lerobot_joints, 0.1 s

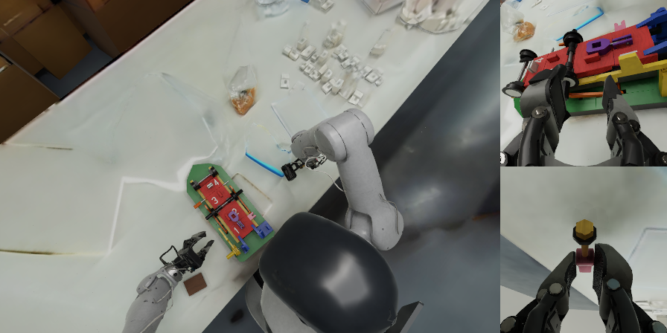R joints 51 -80 -107 -117 3 -19 12, 264 -407 54, -16 -21 -96, 93 -35 -8, 17. L joints -24 -52 74 -92 43 1 68, 355 121 152, 0 -98 -19, -92 7 -39, 33. Camera 209 44 1186, 20 -22 -95, -74 -68 0
{"right_j1.pos": 51.2, "right_j2.pos": -79.9, "right_j3.pos": -106.7, "right_j4.pos": -116.6, "right_j5.pos": 3.4, "right_j6.pos": -18.5, "right_j7.pos": 11.7, "right_grip.pos": 14, "left_j1.pos": -23.8, "left_j2.pos": -51.7, "left_j3.pos": 74.1, "left_j4.pos": -92.1, "left_j5.pos": 43.2, "left_j6.pos": 0.6, "left_j7.pos": 68.0, "left_grip.pos": 28}

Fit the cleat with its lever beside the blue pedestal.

{"right_j1.pos": 53.5, "right_j2.pos": -76.3, "right_j3.pos": -104.7, "right_j4.pos": -108.7, "right_j5.pos": 15.2, "right_j6.pos": -32.3, "right_j7.pos": 11.3, "right_grip.pos": 0, "left_j1.pos": -23.0, "left_j2.pos": -52.7, "left_j3.pos": 70.2, "left_j4.pos": -87.4, "left_j5.pos": 46.4, "left_j6.pos": 12.1, "left_j7.pos": 67.9, "left_grip.pos": 27}
